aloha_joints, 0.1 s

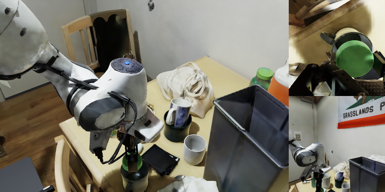R joints -6 3 3 -147 -2 150 28, 446 -23 134, 0 0 -100, 50 86 -1, 60. Camera 208 -417 782, 44 62 -65, 81 -58 0
[-0.108, 0.044, 0.056, -2.572, -0.034, 2.612, 0.482, 0.71]

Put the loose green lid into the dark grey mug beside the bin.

[-0.109, 0.065, 0.052, -2.553, -0.009, 2.618, 0.459, 0.24]
